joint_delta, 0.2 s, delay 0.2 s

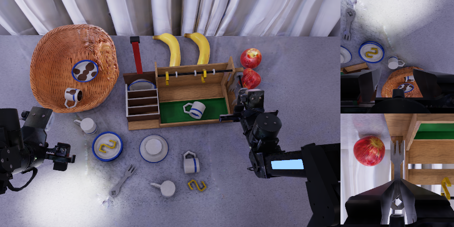R joints 0 122 43 59 1 -1, 495 -246 100, 94 0 -34, 0 100 0, 9. L joints 8 88 67 -48 5 21, 341 289 200, 35 -2 -94, 22 97 7, 62. Camera 156 18 804, 40 -5 -92, -9 -100 1

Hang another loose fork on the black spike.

R502502501493507504491 L500500500500500500501
